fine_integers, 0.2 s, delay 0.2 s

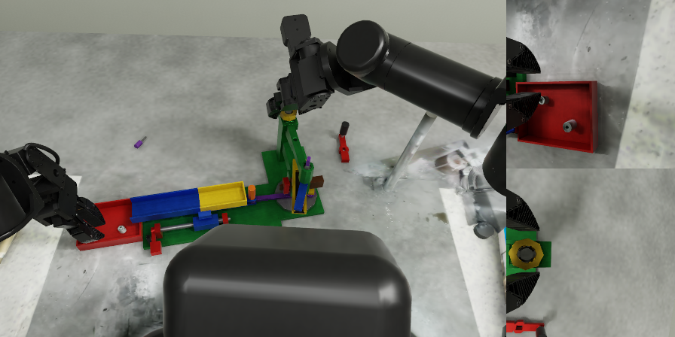R 618 -35 179, 48 11 -87, 24 -97 0, 49. L 354 358 86, 6 -25 -97, 98 21 0, 23. Camera -20 18 833, 59 2 -81, 4 -100 0
61765,-3478,17862,-29633,-3563,-7739,4894,35418,35758,8560,18391,22743,-2382,2319

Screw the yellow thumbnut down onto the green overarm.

61983,-3858,17998,-28223,-7823,-7346,5008,35408,35775,8536,18396,22744,-2371,2364
